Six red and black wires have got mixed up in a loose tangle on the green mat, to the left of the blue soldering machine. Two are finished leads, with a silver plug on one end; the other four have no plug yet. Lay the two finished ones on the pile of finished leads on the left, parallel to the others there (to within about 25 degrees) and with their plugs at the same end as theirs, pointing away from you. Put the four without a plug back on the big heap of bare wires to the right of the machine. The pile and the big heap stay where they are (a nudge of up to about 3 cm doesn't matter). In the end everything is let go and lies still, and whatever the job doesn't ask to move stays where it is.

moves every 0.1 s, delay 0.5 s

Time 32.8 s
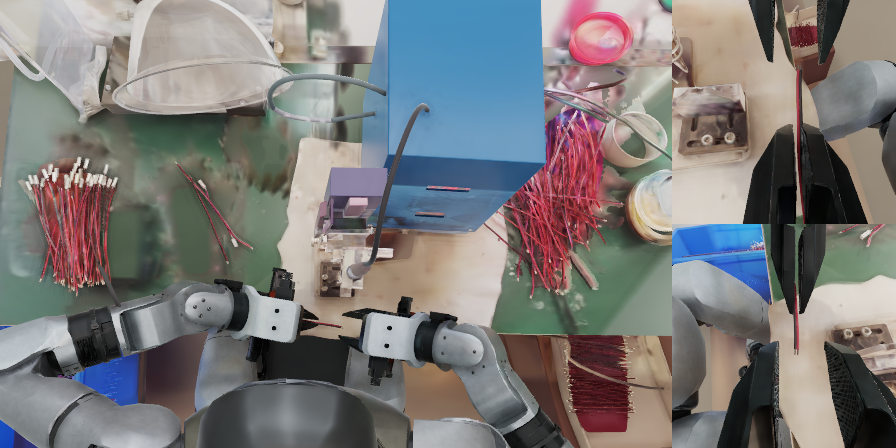C582 R512698241421560513516499599024e571660196 L506701241581557487485500401002e426659232

hold
hold
hold
hold
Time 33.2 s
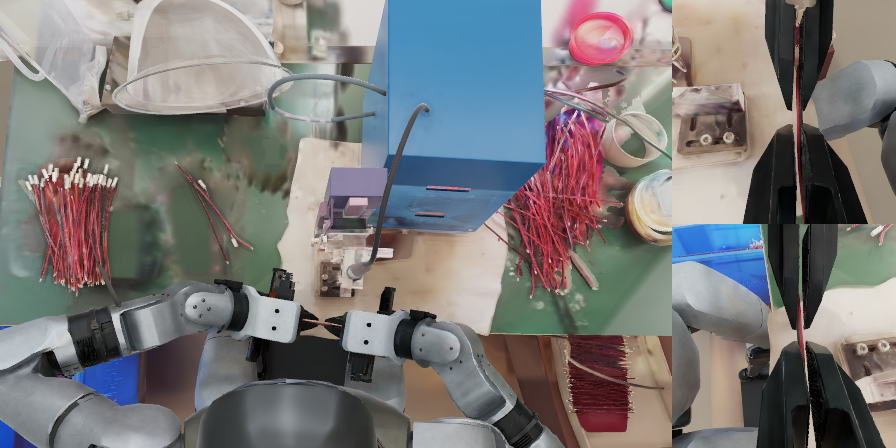C582 R508701242421560513517500599003e569664198 L506701241581557487485500401002e426659232

hold
hold
hold
hold
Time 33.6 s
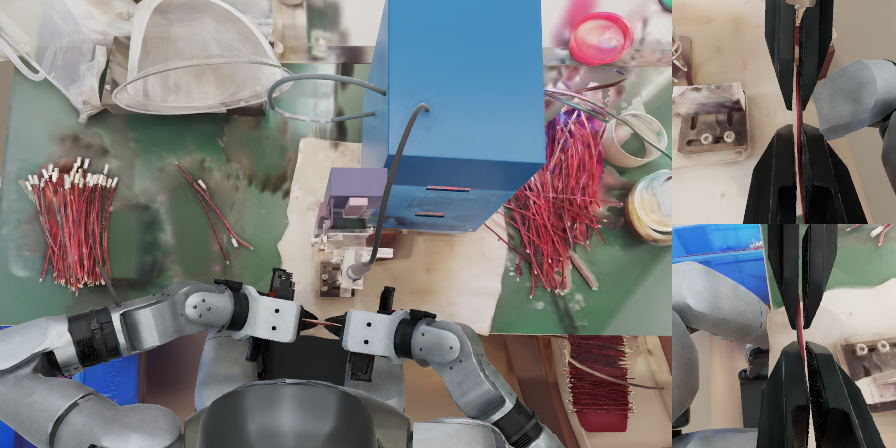C582 R508702242421560513517500599003e569664198 L505701241581557487485500401002e426659232

L501500500500500500514
L501500500500500500513
L500500500500500500509
R499498500
R499498500
R499498500
R511497501501501501499 L488500501500500502500
R524495502501501502499 L477499501500500503500
R546492504501503504499 L460499508501506508500
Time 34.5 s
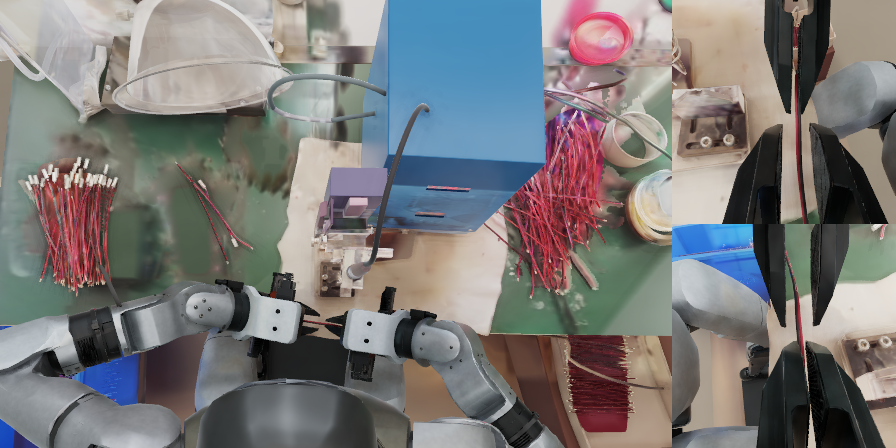C582 R508702242422561513517501598003e569664198 L506701241581557487484500401014e426659232

R560487509502504507499 L452497514502513510500
R570485512503506508499 L453500527505522516500
R573484514504508508499 L460503533507528519500
R575486511504513506499 L466506538510530521500
R577487509504517504499 L467508539511530522500
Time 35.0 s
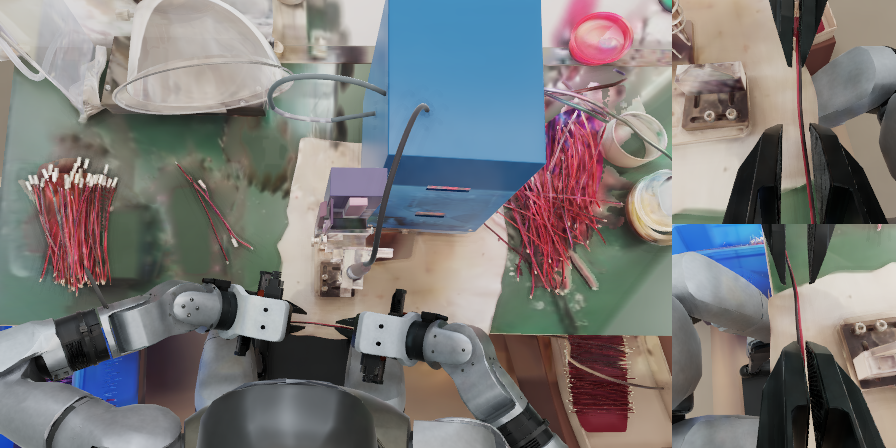C582 R513702241421560513517501598003e570661196 L500702241579560487484500401014e424655231

R579490509503525502499 L468509539513530521500e521505528
R581493510503532500499 L467509540515531520500e521502526
R579497515502539499499 L468507541518530517500
R578500518501543498499 L469505543520530515500
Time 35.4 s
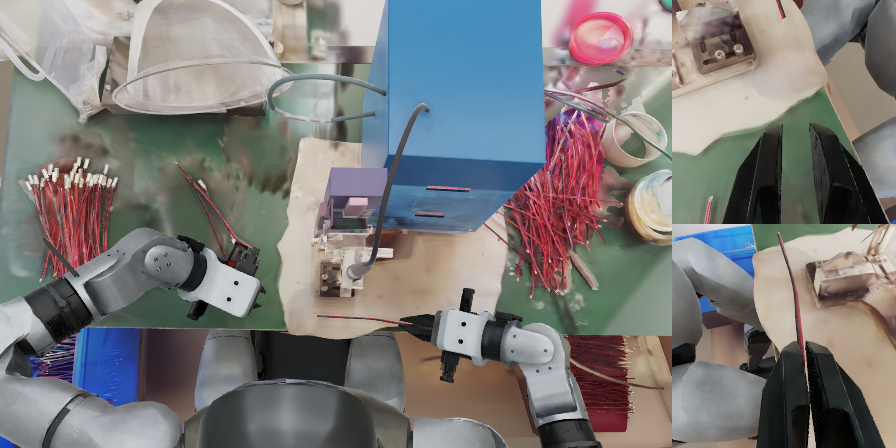C582 R536699242417554518523503597003e572655192 L485701250560574472457501410014e424649236

R573502527500546498499 L474505534516525511500
R570504533500547499499 L479503528513520509500
R556506547500544499499 L486500518508510505500
R545507556500542500499 L493498510504504502500e502489505
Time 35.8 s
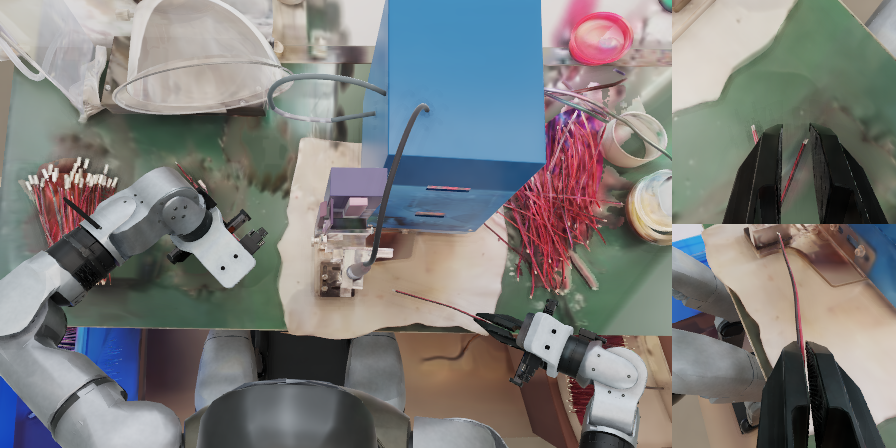C582 R561697244425552541548502587003e572654192 L476705262529590468425500434014e431651246

R527506551499531500499 L498497506e501488504
R516504542499522500499 L500497505
R509502523499512500499 L500499503
R507499509500506500499 L500497505
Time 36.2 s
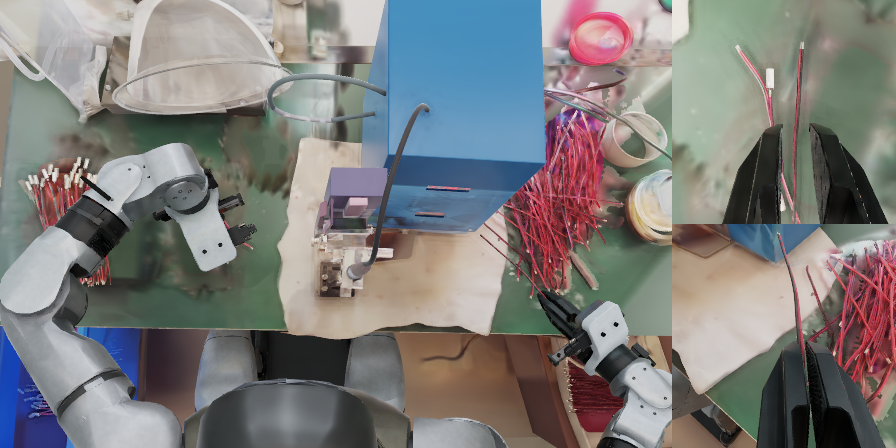C582 R584699254455553572585501553003e572656194 L468707273509597478409499459014e436649251

R507496502 L502496505
R506495502 L502497503
R506495502 L501498502
R506495502
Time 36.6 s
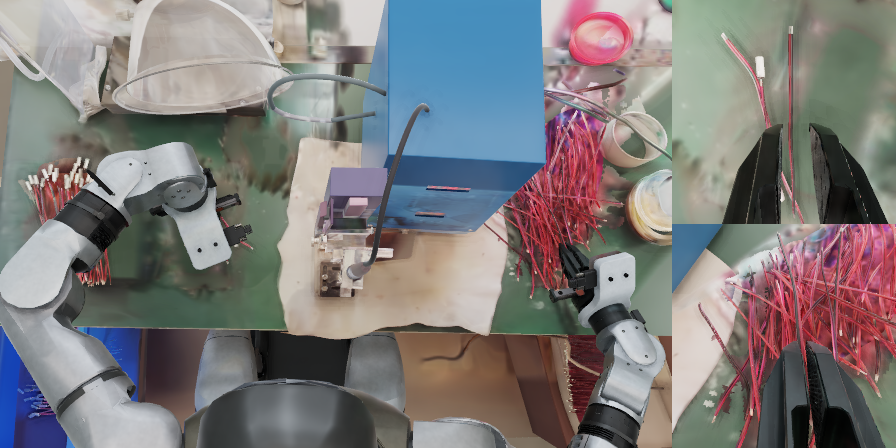C582 R591702270481554582598501522003e573659199 L466707273506598479408498462014e437647252

R506495502
R504496501
R503498501
hold
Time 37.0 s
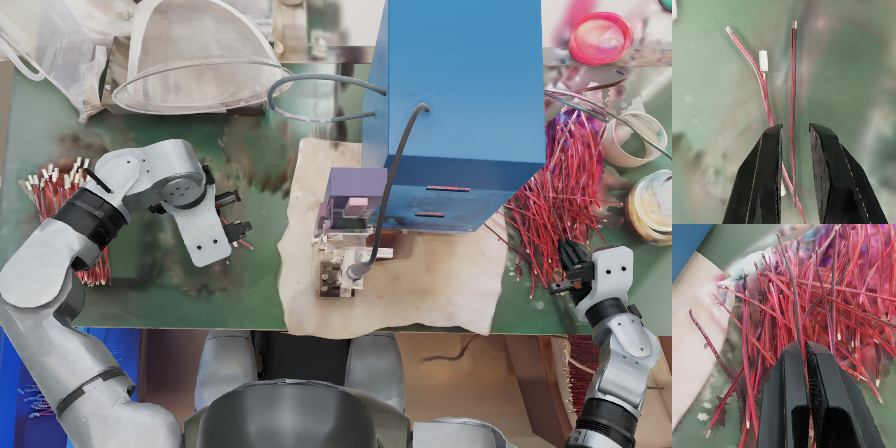C582 R591703271483555582598501520003e573659200 L466706274507598480408499461014e437647252

hold
hold
hold
R499506500 L499508499
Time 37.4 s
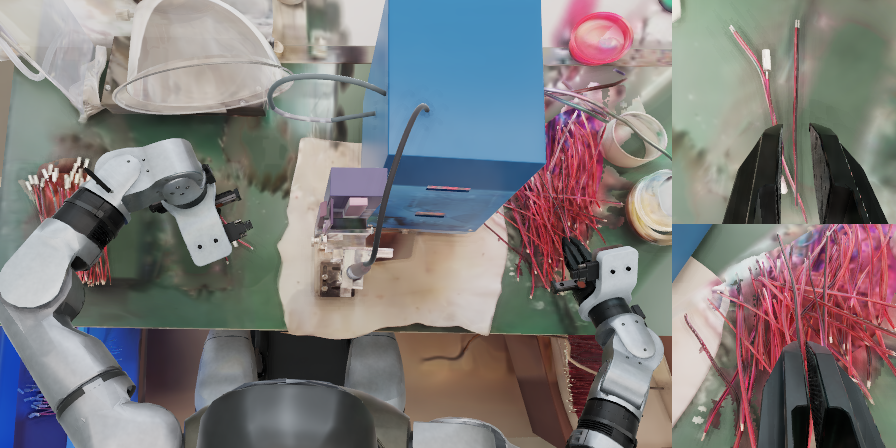C582 R593702271484554582598500519003e573659200 L467706275508598481408499461014e437646252

R500512500 L498515498500499500500
R499516499 L497520498
R499520497 L497521498
R498514497498499499523 L498518499
R498508498498499499523 L497515498
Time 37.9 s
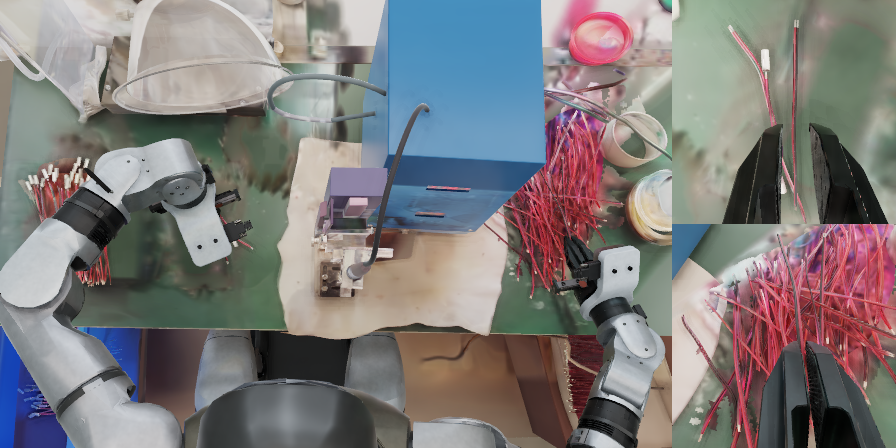C582 R593702271485554583598500518003e573659200 L467706275508598481408499461014e437647252

R497505498498499500516 L498510497
R498504498 L498506497
R498495492 L498504497500500501487
R499487485 L499503497499500501487
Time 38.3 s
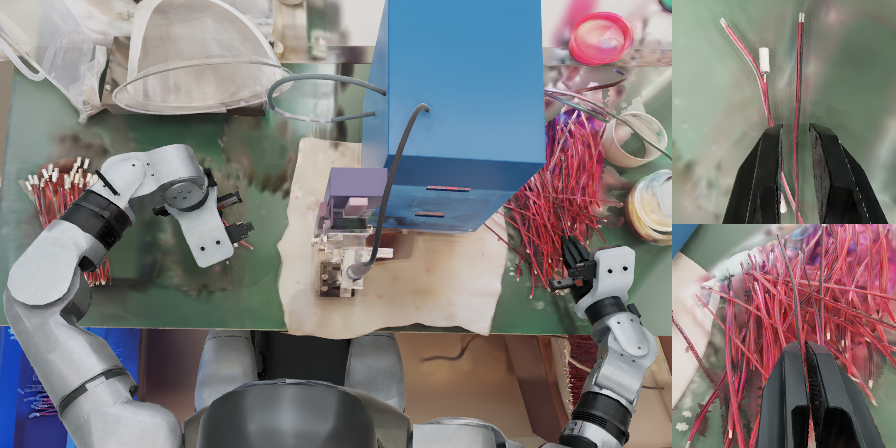C582 R594705272485553584599501517006e572662202 L467712275509598481409500459014e438649252

R491477474500492500500 L499503497
R483471469501485500500 L498503498
R479474471501483500500 L499495498
R480479479502484500500 L499488498
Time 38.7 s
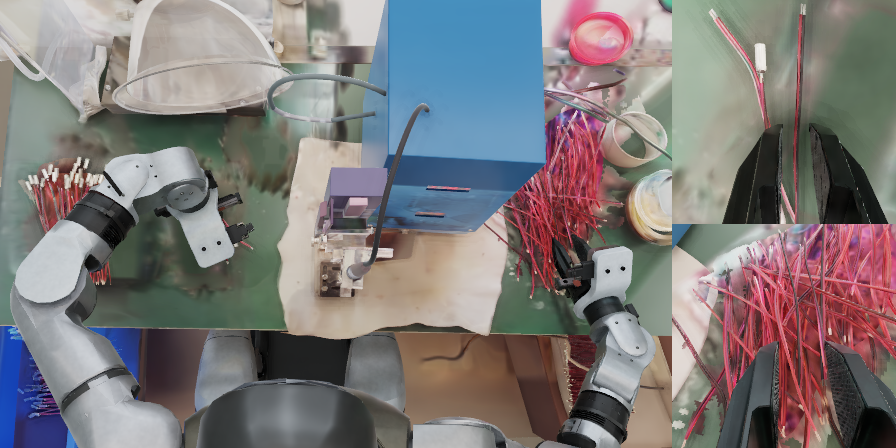C582 R594706271485554583598501517024e572661201 L466714275508598482409500459009e439650252

R487488490502490501500 L500480498
R494493497502495500500 L503474501
R498497500 L503480502
L503489502
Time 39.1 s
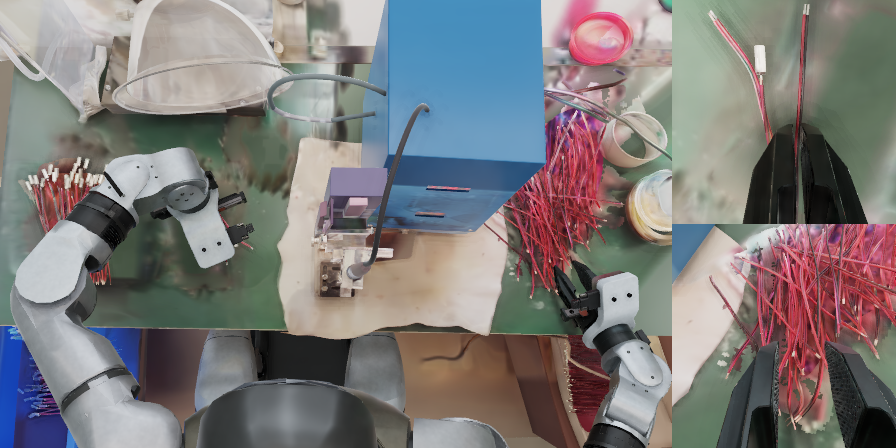C582 R591701260477557579596501527024e572656194 L466714275508598482409500459002e439650252

L503495502
L502496503
L502496503
L502496503
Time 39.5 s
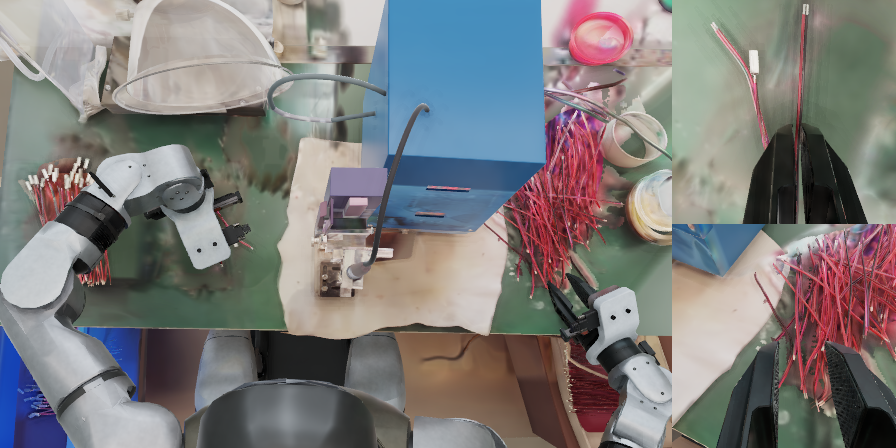C582 R587697257468556576592500538024e572653190 L465709274507598480409498459002e437648252

L502497502
L501499501
L500499501
hold
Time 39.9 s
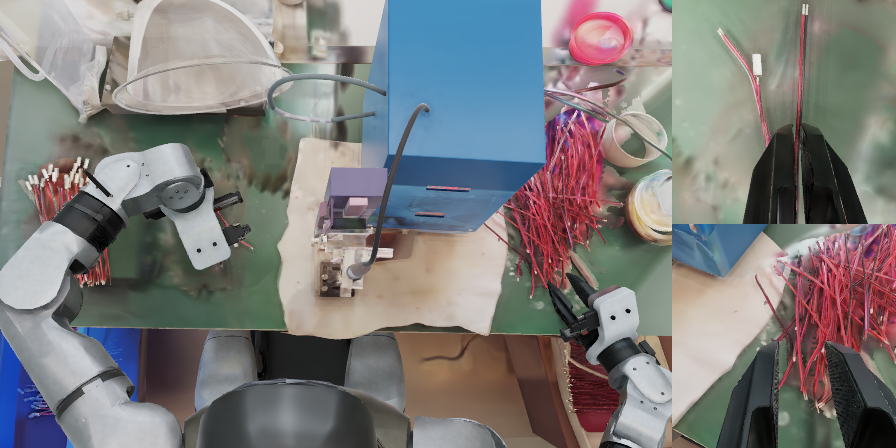C582 R587697257468556576592500538024e572653190 L466708273507598480409498459002e436647252

hold
hold
hold
R489500496500495500500 L505500492498493498499
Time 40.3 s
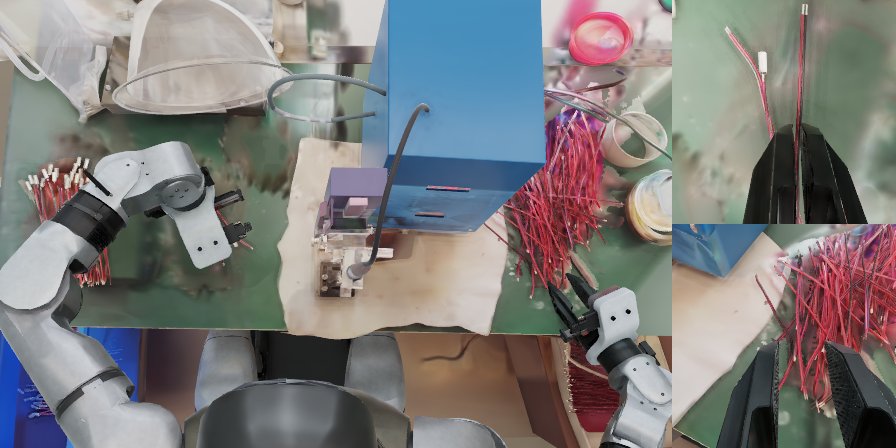C582 R587697257468556577592500538024e572652190 L466707274508598481409499459002e436647251

R477500493500490500500 L509500484495487497499
R456500488500481500500 L518500470491475494499
R442502484499474499500 L525500460489468492499
R433502481498470498500 L529499455488462489499
R430502481499469498500 L531498454489461488499
R428502481499469498500 L533498454490461486499
R427502481499469498500 L536497453492462485499
R427502482498470497500 L547496460493468486499
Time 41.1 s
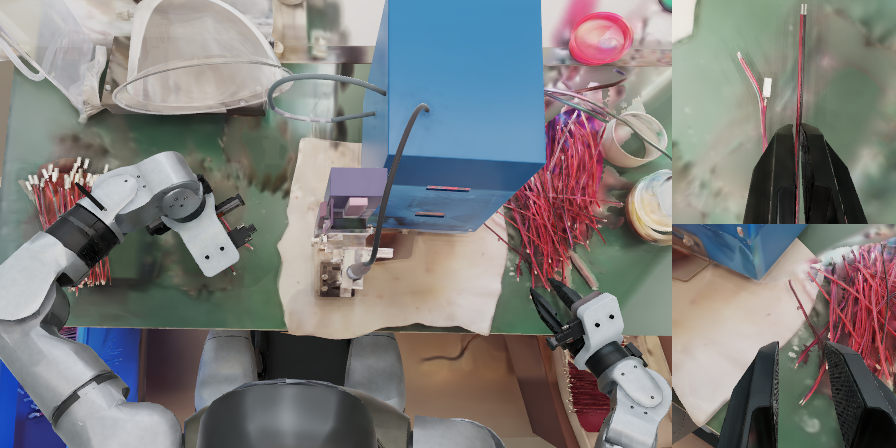C582 R577696254458555572586501550024e571651188 L469706268516596477419499442002e432647248

R427503482498472497500 L557495466495474487499
R428504482498473497500e504511514 L550498478497485491499
R430504481498474497500e505518521 L537500485497493496499e523534509
R443504483497479497500 L517503495e515520505
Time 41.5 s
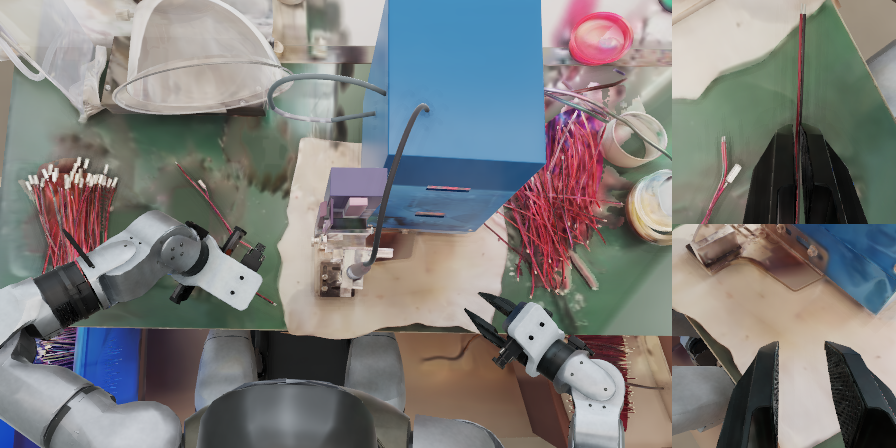C582 R553696248436556552563500577024e570649185 L480706252542589479455500411002e426648239

R456504483497483497500 L506503496
R475505487497491498500 L498503497
R488504491498495499500 L500502495
R496503495 L501501494
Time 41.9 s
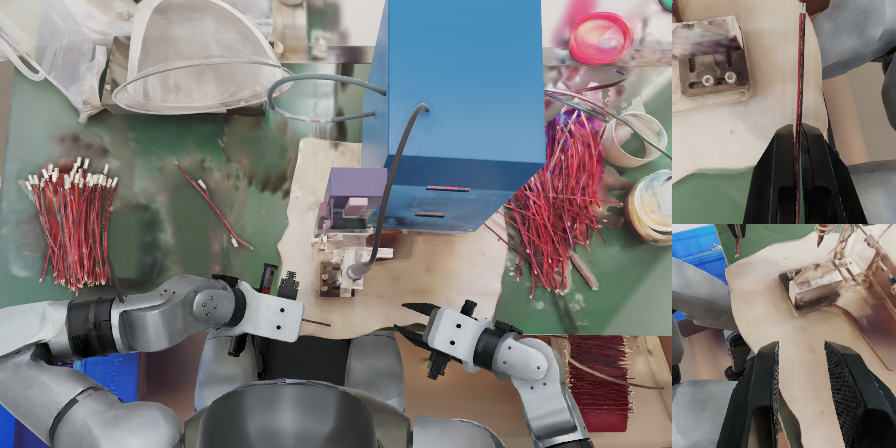C582 R529695244424558528534499594024e572650189 L498704243560580489481501402002e428656238

R497501497 L501501494
R498501497 L501501495
R498501497 L500501497
R498501498 L500500498
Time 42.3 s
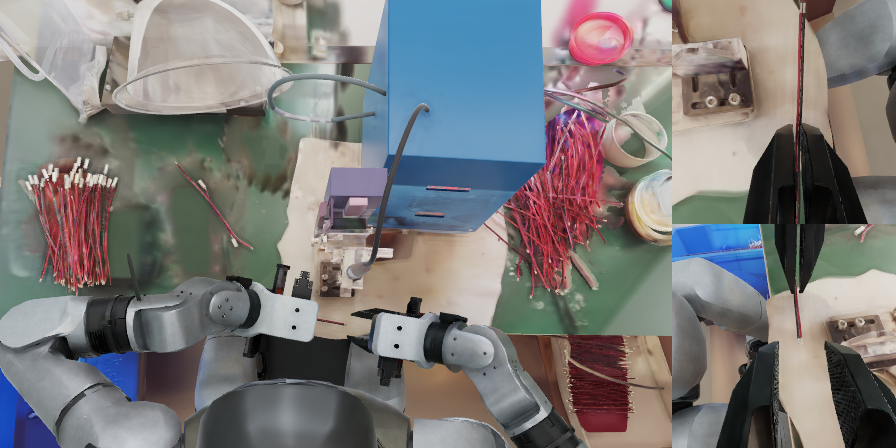C582 R515696241421560514517500598024e574655196 L501704243559580490483500401002e431660239

R498500499 L500500498
hold
hold
hold
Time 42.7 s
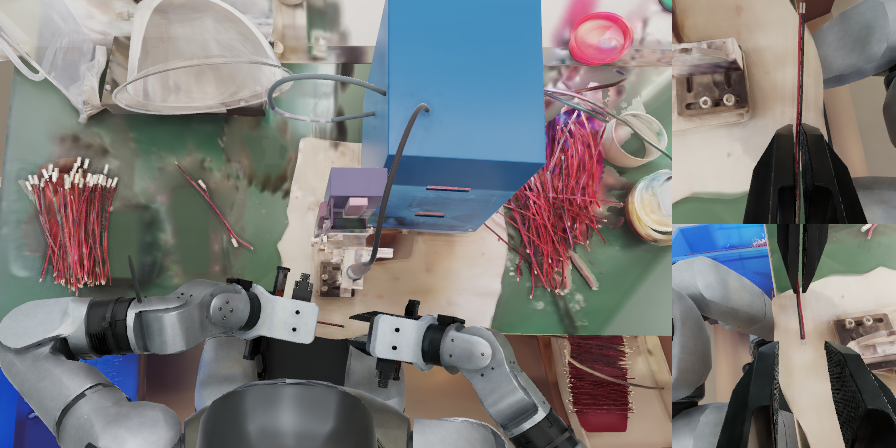C582 R515696240422561513517501599024e574655196 L501704242559580489483499401002e431661239

hold
R491507501
R482514503
R477518503
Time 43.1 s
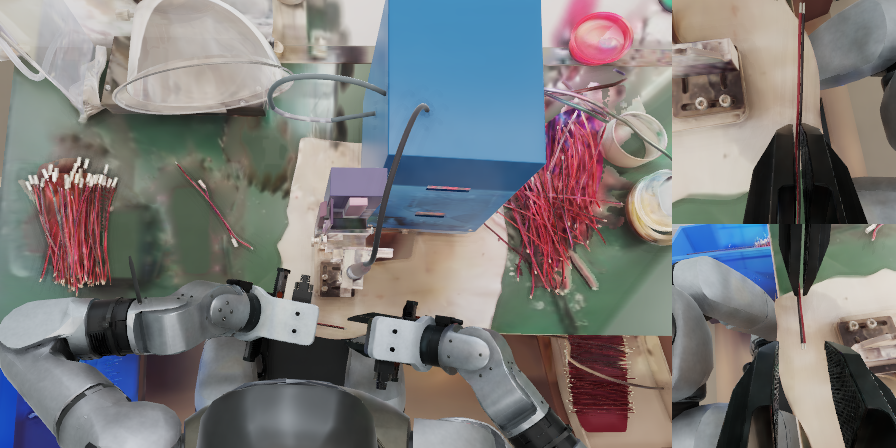C582 R514696240421561512516501599024e574656196 L502704241559580489483499402002e431661239

R479521500
R488515498498501499476
R496509498498500499476
R500504498499500500489
R500502499
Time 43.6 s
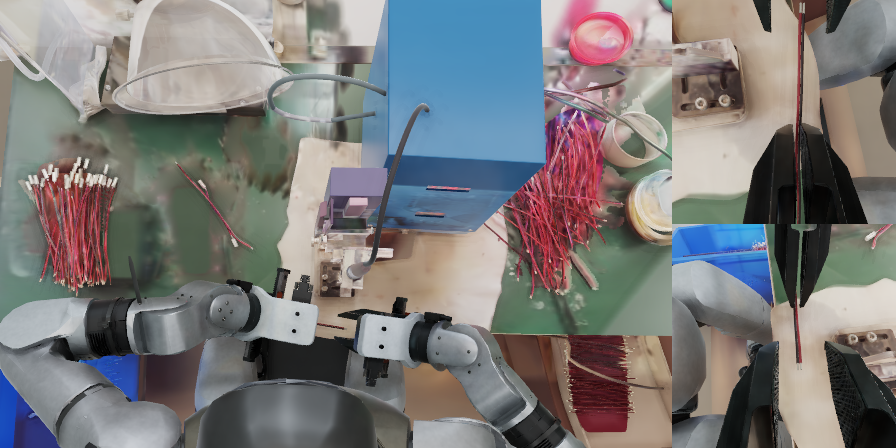C582 R510698241421560513515499599024e572659198 L502704241560580489483499402002e431661239

R500502499
R500502499
R500502499
R500501499
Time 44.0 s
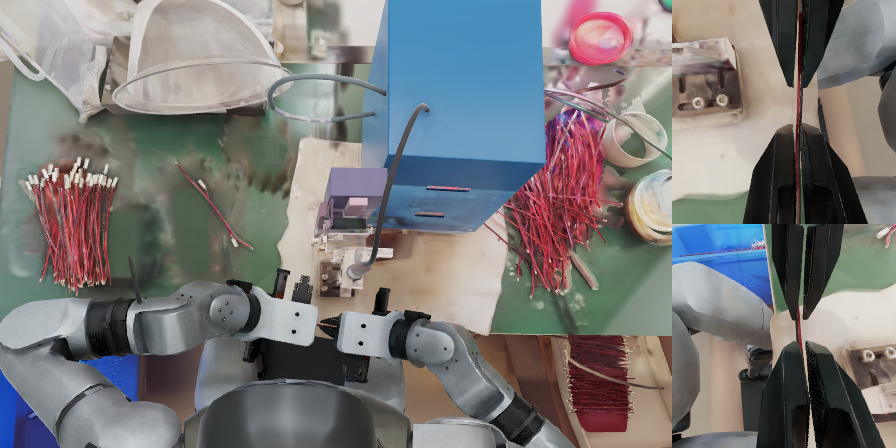C582 R506702241421560513516500599003e570664200 L501704241559580488483499402002e431661239

R501501499
hold
hold
hold
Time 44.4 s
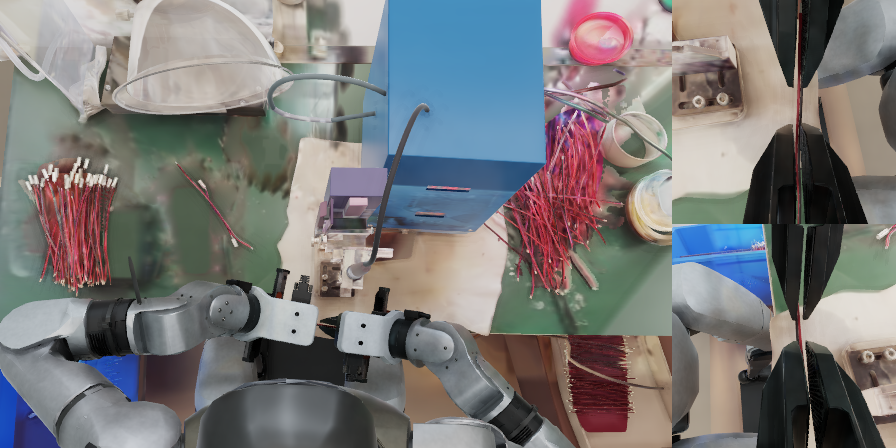C582 R506702241421560513516500599003e570664200 L501705241559580488483499402002e431661239

L501499500500500499514
L501499500500500499513
L500500501500500500509
R499498501 L498502500
R499498501 L498502500
R499498501
R510497501501501501499 L488500501500500501500
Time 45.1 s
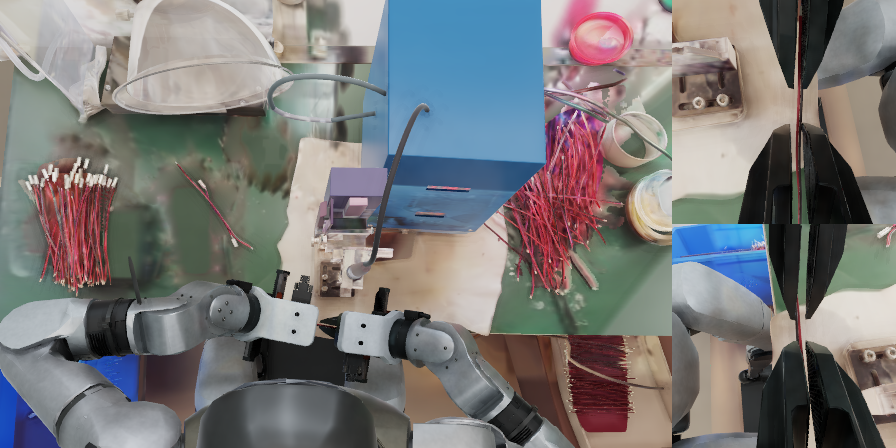C582 R506703241421560512516500599003e570664200 L502704241560579488482499402009e431661239

R521495501501502502499 L477499502501500502500
R540492502500504504499 L462497509502504506500
R551488504501505506499 L455495514502508509500
R561485507503506507499 L453498533505514517500
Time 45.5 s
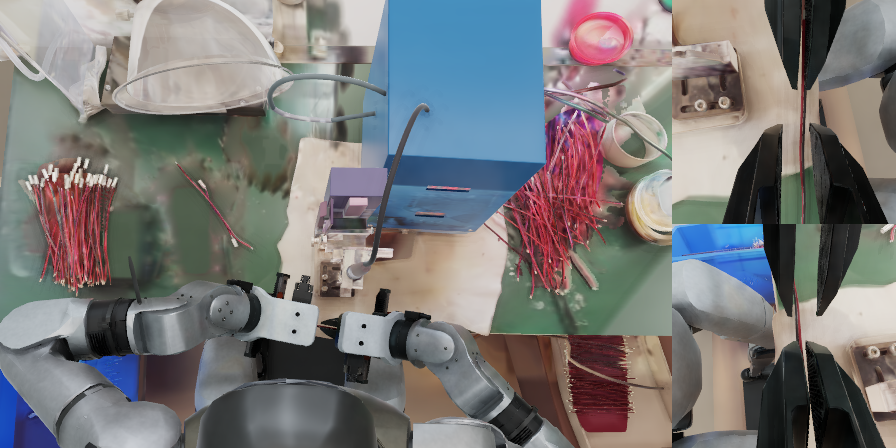C582 R506703241421561512516501599003e570663200 L502704241560579489482499402014e431660238

R564483510505507507499 L459500544506519521500
R567484510505509506499 L462503554509522526500
R569486509504512506499 L460506556510522528500
R570488510503518504499 L459506559513522529500
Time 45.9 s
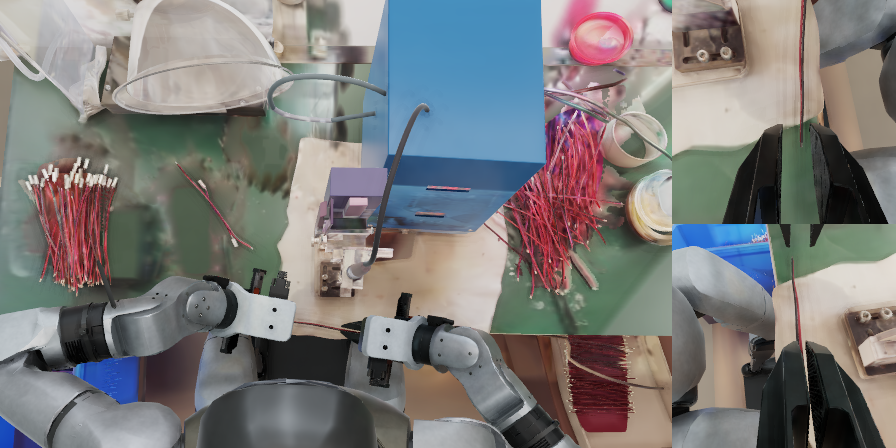C582 R516703239421560513518502598003e572658196 L491704244554583489482499402014e426654236

R572490512503524503499 L458506561515521528500
R572492515503529502499 L458504562517521526500
R573495517503532502499 L461503562518522524500
R573498520503532502499 L467501551517518520500
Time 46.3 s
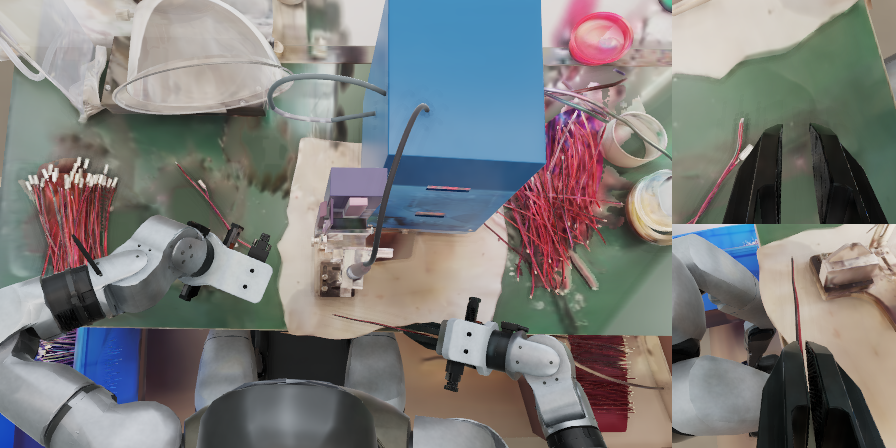C582 R537699240418554519524502597003e574650192 L478704259529595488459501409014e427646242

R573500521503532502499 L474499542514515515500e508502506
R567502530502535502499 L484497525509508508500
R561505536501539502499 L493496515505503503500
R547506546501541502499 L497495507
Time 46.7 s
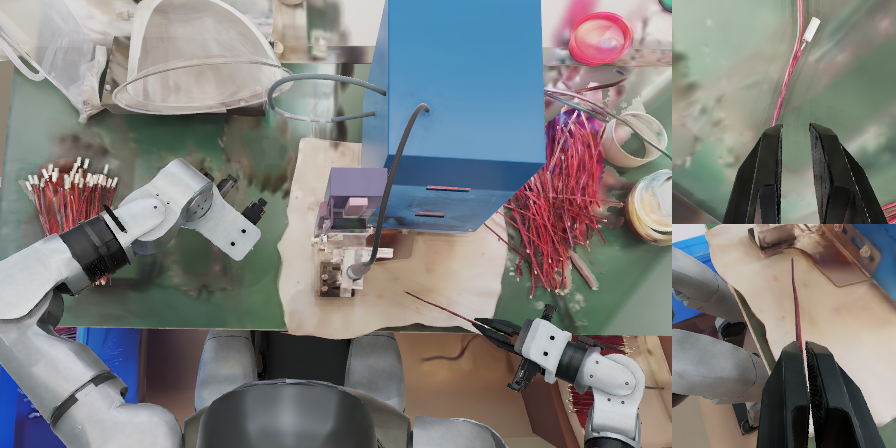C582 R560697243424551541548501588003e574651192 L465706280497600503435500424014e434644250

R537506554501541501499 L498496506
R522504548500532501499 L499496505
R516503538500525501499 L499496505
R510500521501515501499 L500497504
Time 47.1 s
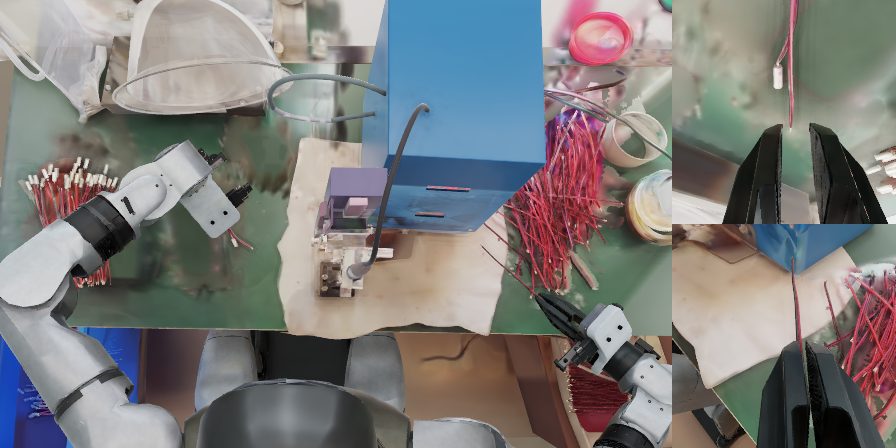C582 R582697253443547567576500565003e574657199 L458707291483597517423498436014e436645252

R507498510501508501499 L500497503
R505497503501504501499 L500498502
R505496502 L501498501
R505495502
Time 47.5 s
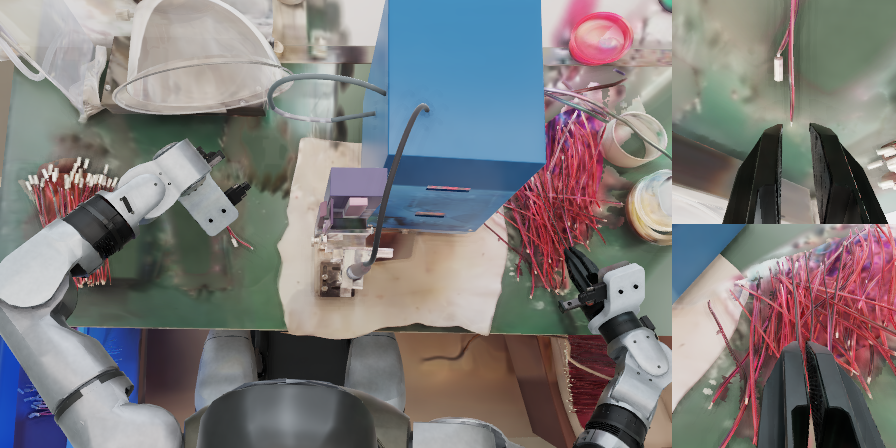C582 R593701269475548584596500528003e574658201 L457707292483597518423498436014e436645252

R505495502
R505496501
R504497501
R503498500
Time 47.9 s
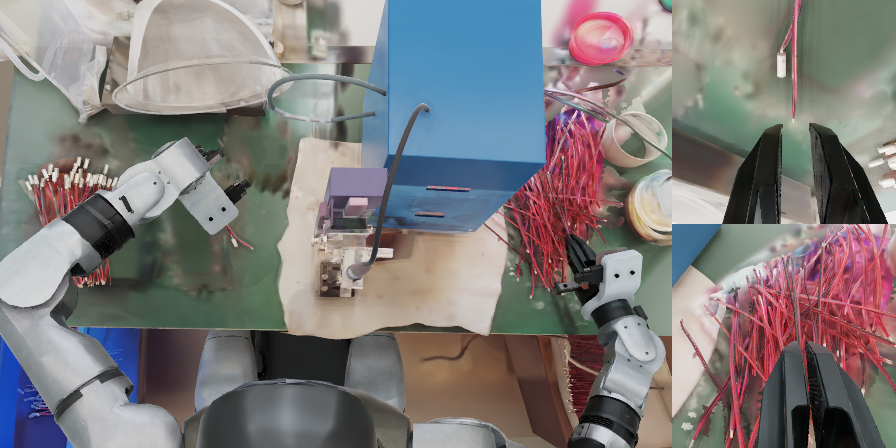C582 R594702272482549586598500520003e574659202 L457707293483597519424499436014e436644252

hold
hold
hold
hold
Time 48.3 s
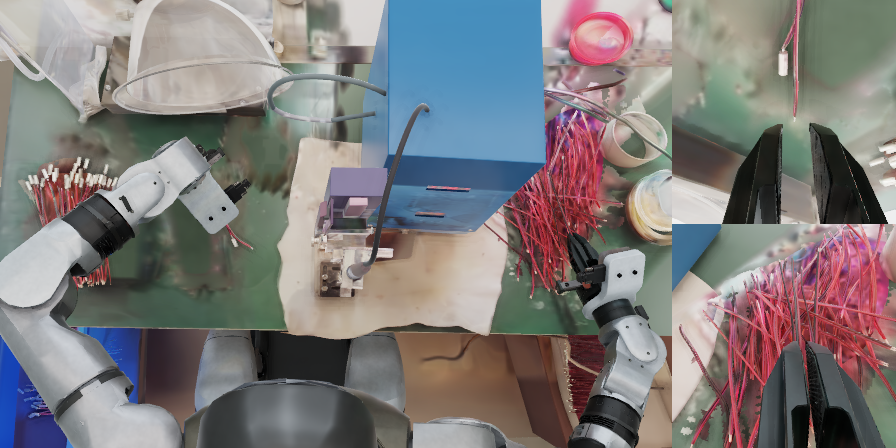C582 R594701272483548586598501519003e574659202 L457706293483597519424499436014e436644252

R500506500 L498508500500499500500
R500513500 L497515500500497500500
R499516500 L497520500500496501500
R497519497 L497522498
R497514497498498499523 L496519498
R497508498499498499523 L497516498
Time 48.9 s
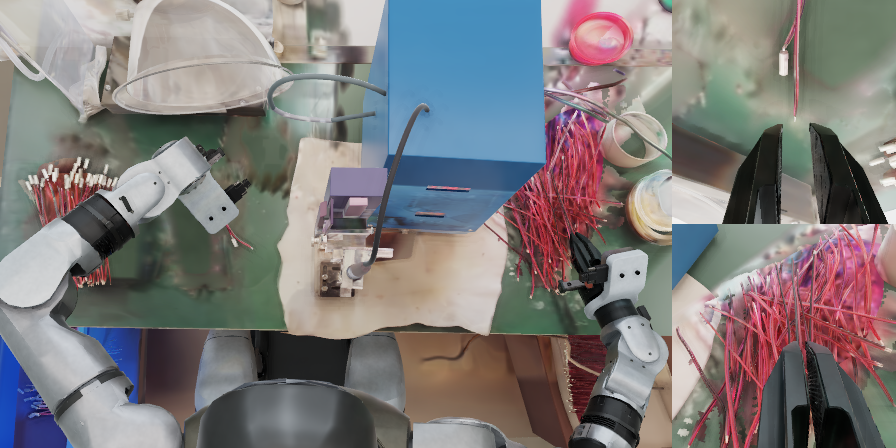C582 R595701272484547587598500518003e574659202 L457706293483597519424499436014e437645252

R497505498499498500516 L498510497
R497504499 L499507497
R498497493 L498505496498500500487
R499490487 L498505496498500500487
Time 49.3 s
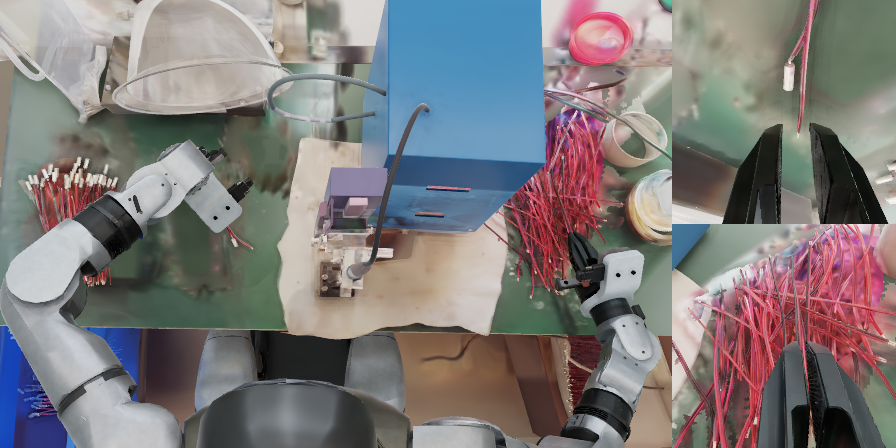C582 R596704273485546588599501517006e573662204 L457712294483596520426500433014e438647253

R500477478 L499505496
R504465474 L499504496
R504458471 L499497496
R505458469 L499490496
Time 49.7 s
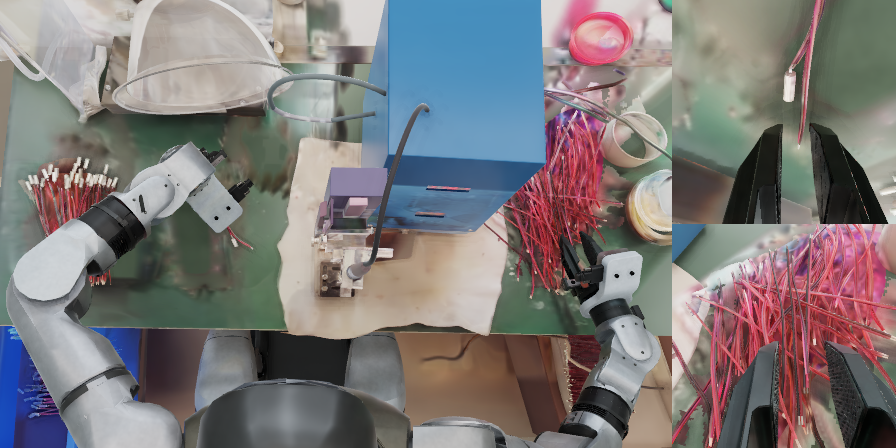C582 R596705273484546587598500517024e573661204 L457714294482596520426500433009e439648253

R504465476503500501500 L500481497
R504471483503500500500 L502474501
R502482493 L504480502
R501491497 L504490501
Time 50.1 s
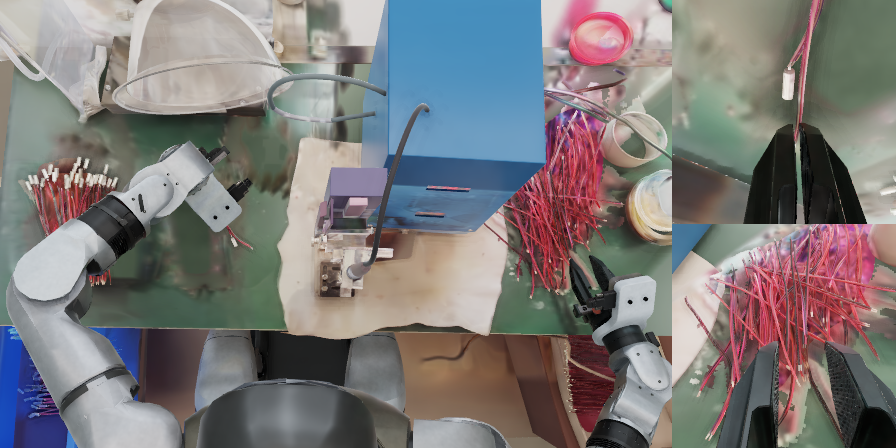C582 R597699262484549586598500518024e573655196 L457714294482596520426500433002e439648253

R500496500 L503496502
R500498499 L502496503
R501499499 L501496503
R501499498 L502496503
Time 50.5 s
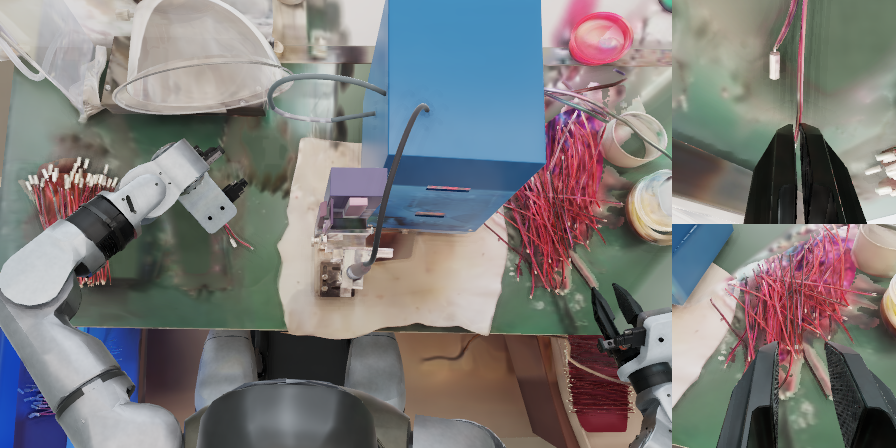C582 R599688254484548586598500518024e573648188 L456709293481596518426498433002e437646252

R501499498 L501497502
L500498502
hold
hold
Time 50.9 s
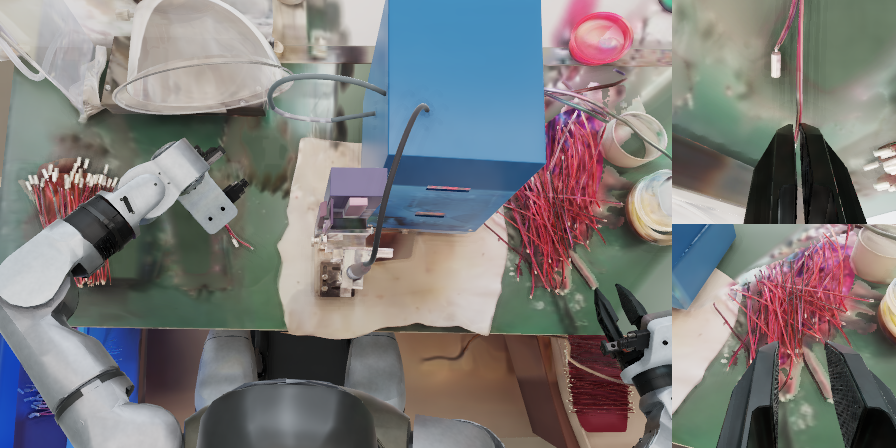C582 R598687254484547587598500519024e572647187 L456708293482597518425498433002e437645252

hold
hold
L502492495497498497499
L504485491493496493499
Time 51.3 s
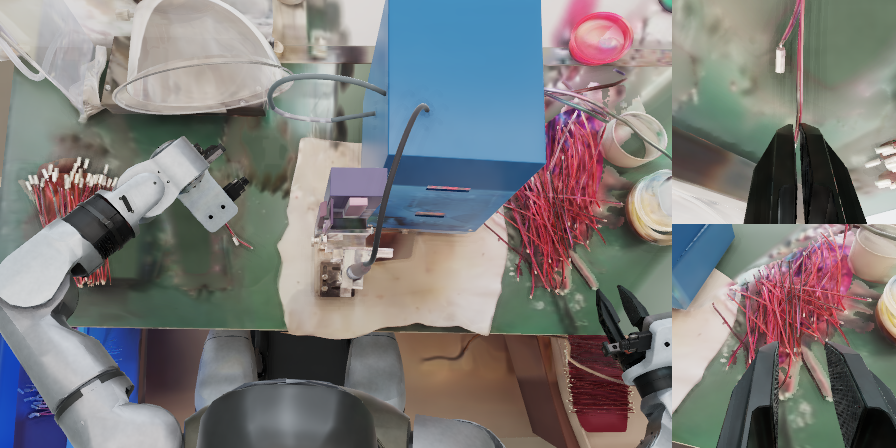C582 R599686253484547587598500518024e572647187 L456707293482597519426499433002e436645252

L507474484488493487499
L509467480484492483499
L509468481485492484499
L509474483488494486499
L506486490493496491499
L504494495497498495499
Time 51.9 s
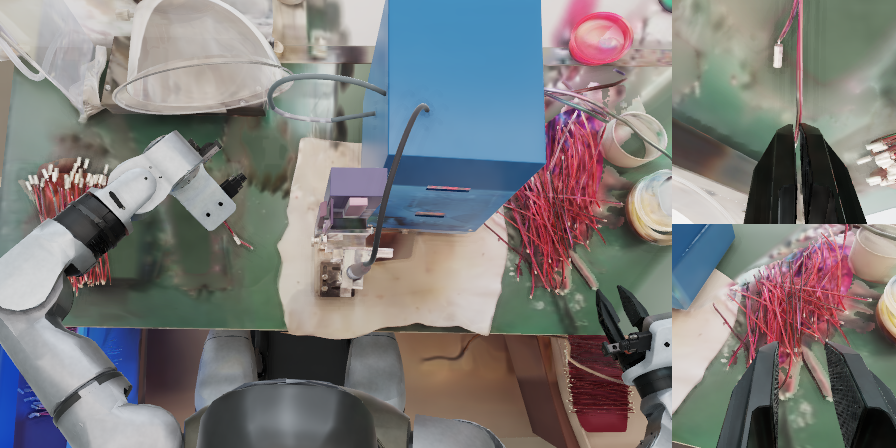C582 R599686253484547587598500518024e572647187 L457703292486598514428499430002e435643252

L503499498
hold
hold
hold
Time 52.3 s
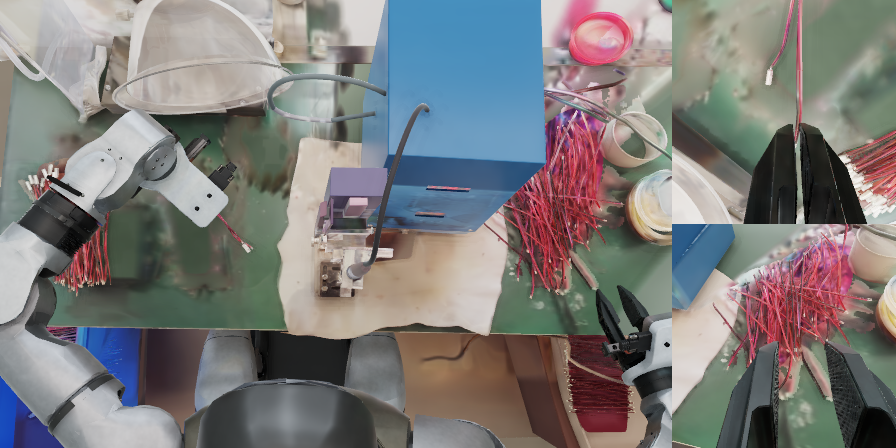C582 R599686253484547587598500518024e572647187 L459693286502600497435499424002e433639250

hold
L496500497499493501499
L492501494498486502499
L485502489496474503499
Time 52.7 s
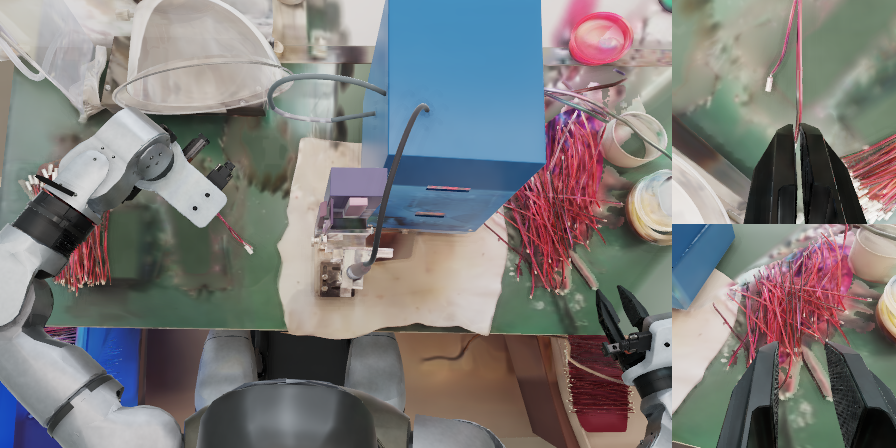C582 R599686253484547587598500518024e572647187 L459692285504600496436500423002e432639249

L481503485495466503499
L478503484494460503499
L478502483493459503499
L478503483493458503499e493493491
L477503483493457502499e494492491
L477504481492457501499
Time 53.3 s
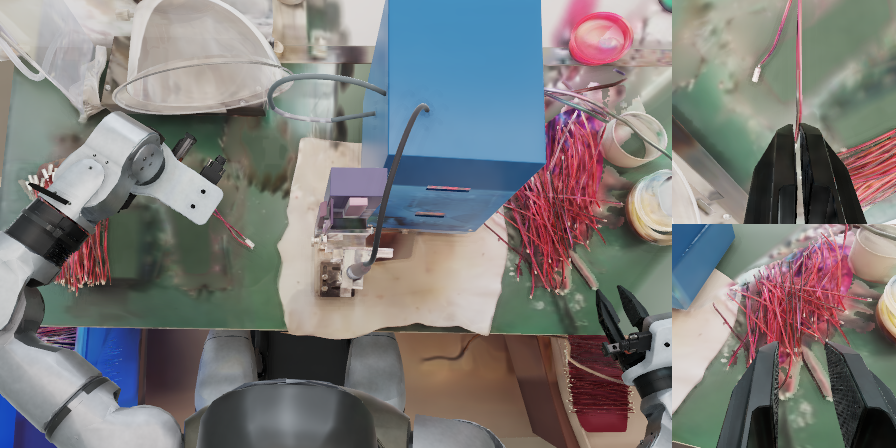C582 R599686253484547587598500518024e572647187 L456692283503600495453497412002e430638247

L477504481491458500499
L476504482492458499499
L476503483492457499499
L476502484493457498499
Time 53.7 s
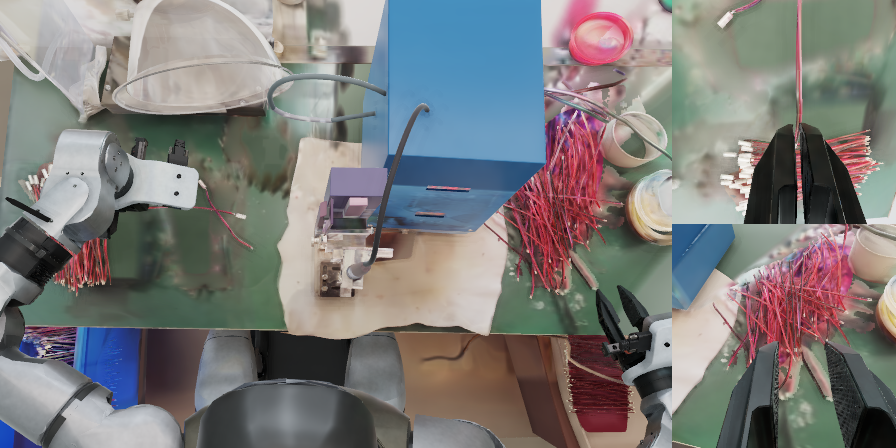C582 R599686253484547587598500518024e572647187 L448692278504599489500489401002e427636243

L477502484493457497500
L476502484494457496500
L477502484495457496500
L477501485496458495500
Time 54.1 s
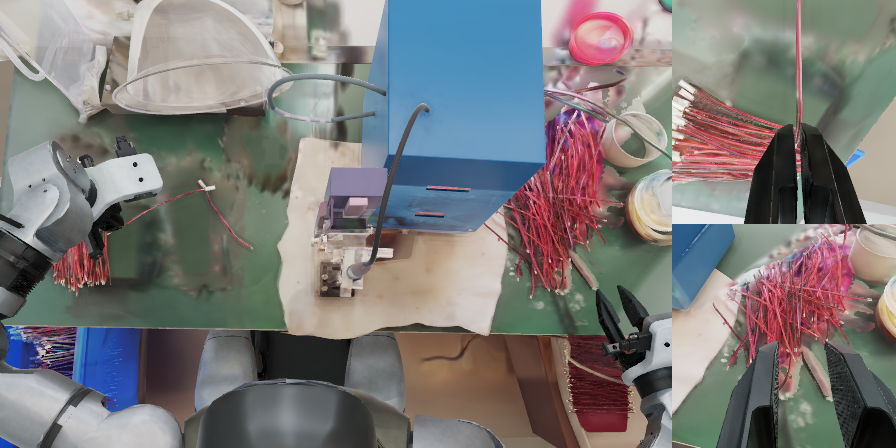C582 R599686253484547587598500518024e572647187 L440693272511598484548481415002e424635239

L478501485496458494500
L482515490498467495500
L487530493499476496500
L494533498500488498500
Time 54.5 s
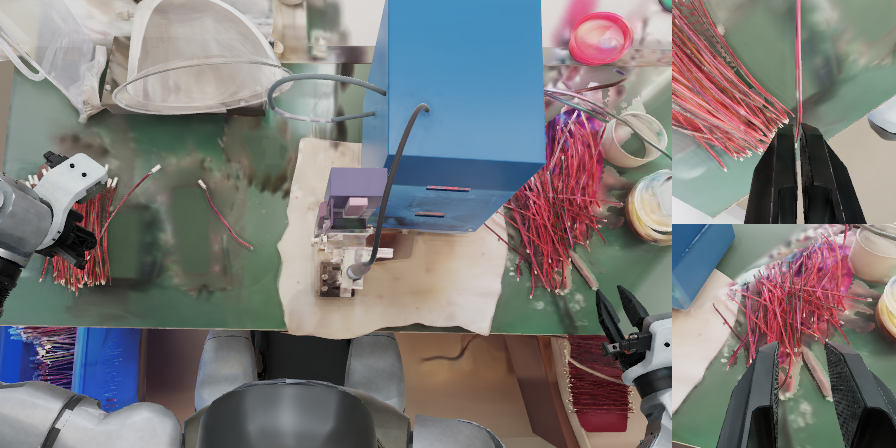C582 R599686253484547587598500518024e572647187 L432694266523596485583473451002e422635235

L496527501501495500500
L495522500
L495522497
L495515496
